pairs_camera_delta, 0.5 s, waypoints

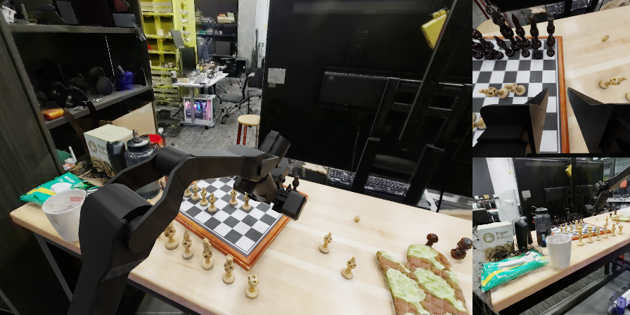R 103 127 642, 33 48 81, 80 32 -51, 32. Camera 524, 4 -88 -48

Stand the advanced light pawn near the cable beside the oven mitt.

position x=-82 y=-27 z=+42 rotation rx=-1.3 ry=-9.3 rz=-4.2 grip=+1
